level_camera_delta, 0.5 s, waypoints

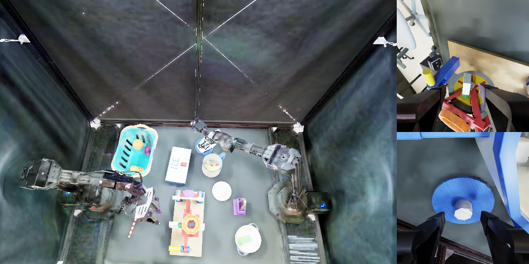R 64 1198 519, -20 95 24, -77 0 -64, 48. L -151 1084 129, 42 77 -48, 7 49 87, 42. Camera 1247, 2 90 44, 100 -2 0

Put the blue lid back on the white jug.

R491504510502501503501 L501503500500500502501
